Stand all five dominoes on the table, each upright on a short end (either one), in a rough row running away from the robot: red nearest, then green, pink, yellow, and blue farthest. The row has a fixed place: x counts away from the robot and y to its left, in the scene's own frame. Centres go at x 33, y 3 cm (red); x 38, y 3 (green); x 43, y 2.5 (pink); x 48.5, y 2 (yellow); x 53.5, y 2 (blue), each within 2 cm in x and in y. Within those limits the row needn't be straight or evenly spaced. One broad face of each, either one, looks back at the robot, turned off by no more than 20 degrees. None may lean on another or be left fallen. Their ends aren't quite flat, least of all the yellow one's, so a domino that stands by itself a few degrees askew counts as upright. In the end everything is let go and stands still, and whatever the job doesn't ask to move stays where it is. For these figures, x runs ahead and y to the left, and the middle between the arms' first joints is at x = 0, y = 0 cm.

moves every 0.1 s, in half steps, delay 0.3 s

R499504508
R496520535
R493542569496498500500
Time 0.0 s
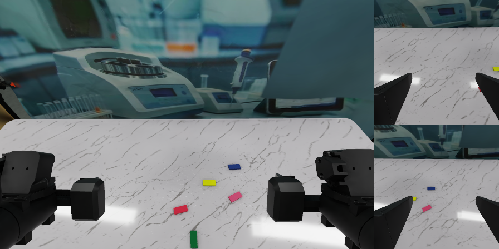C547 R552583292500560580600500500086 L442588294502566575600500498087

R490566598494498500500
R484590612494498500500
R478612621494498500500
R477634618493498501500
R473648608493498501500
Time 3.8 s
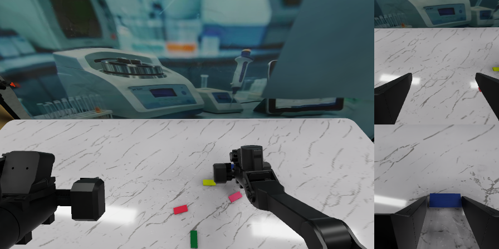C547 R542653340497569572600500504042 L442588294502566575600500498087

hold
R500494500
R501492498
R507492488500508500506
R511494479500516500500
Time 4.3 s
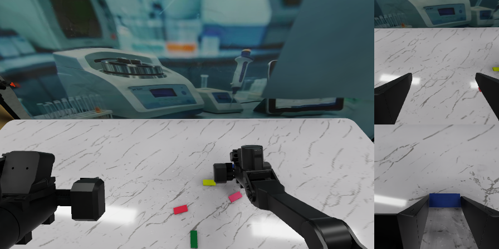C547 R542653340497570572600501504040 L442588294502566575600500498087

R514494476502520501500
R516496476502520501500
R514496476502520501500
R516496476502520501500
R516496476502520501500
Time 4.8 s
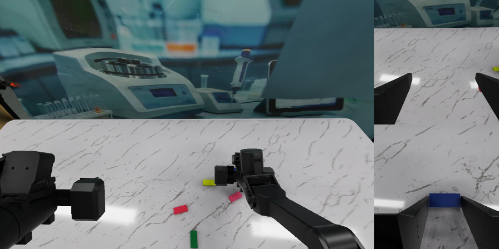C547 R544653335505570571600501493040 L442588294502566575600500498087

R514498476500520500500
R510494487500514500500
R509494489500512500500
R508494486502514501500
R509498484502512501500
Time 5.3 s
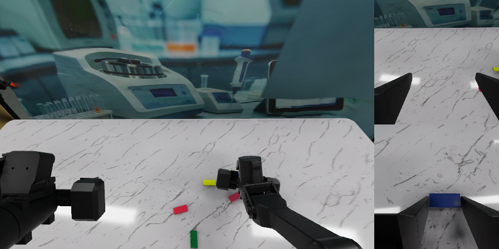C547 R547653329517570569597500476040 L442588294502566575600500498087

R505502493502506501500
R502504501
R501502503
R500504500
R500504500500502500514
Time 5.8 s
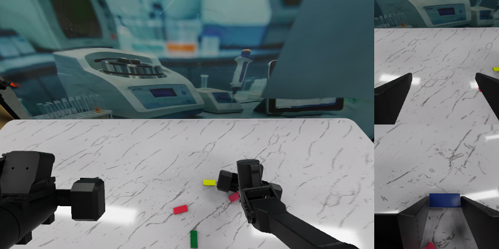C547 R549653327521570569595501470040 L442588294502566575600500498087

R502500501500502500508
R500500500499500502516
R504500500498500499508
R503498499498500499507
R503494499
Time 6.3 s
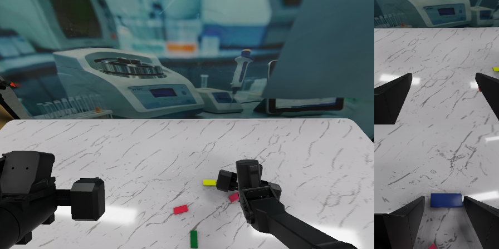C547 R549653327521569569595501470053 L442588294502566575600500498087

R503482499
R502472501
R499476502
R501474503502500501491
R500472500502500501491
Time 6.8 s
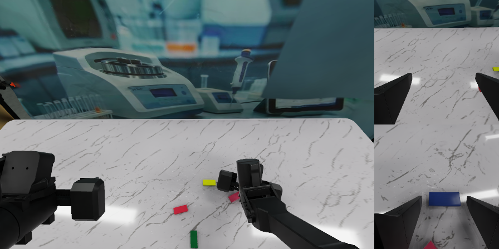C547 R549652326521571568595500470061 L442588294502566575600500498087

R499472502
R498484504
R499494502
R501494503
R501494503
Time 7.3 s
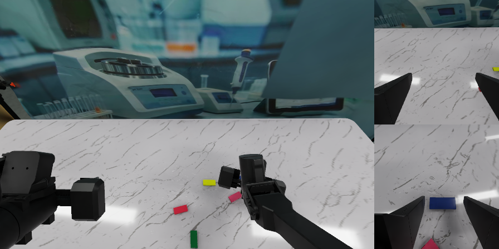C547 R549647326521570568595501470052 L442588294502566575600500498087

R501494503
hold
hold
hold
R499500502499502502500
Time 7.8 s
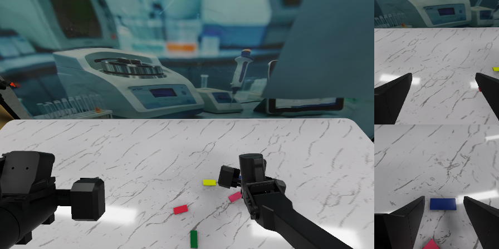C547 R549647327521570568595501470052 L442588294502566575600500498087

R500500504497504507500
R501502509496508516500
R499504513493514523500
R498504514490520530500
R500500515487524536500
R499500513483528541500
R500498511482534544500
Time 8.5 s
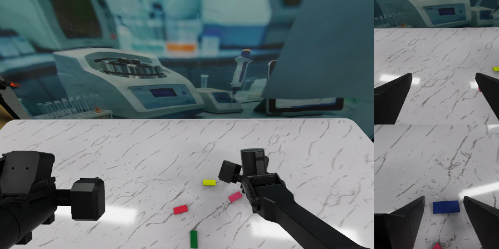C547 R549646329517575563591512461052 L442588294502566575600500498087

R501494507478538547500
R501490503476542548500
R503486497473546549500
R503482493471550549500
R503478488470552546500
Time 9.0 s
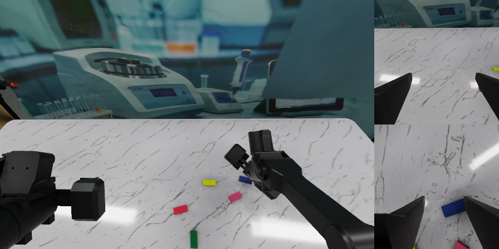C547 R549645332503589546565534432052 L442588294502566575600500498087

R502476486469552543500
R501474483470552542500
R500470480469550539500
R500472478470546535500
R500472478472542530500
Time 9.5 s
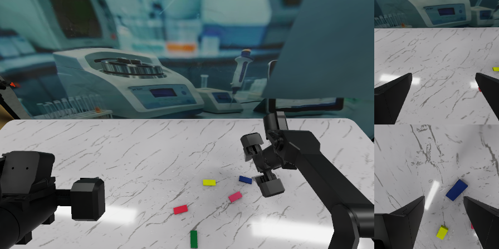C547 R550639330483595526514528405052 L442588294502566575600500498087

R499474482475536524500
R500476485479530519500
R500484489485522515500
R499490493492512510500
R499498497496504505500
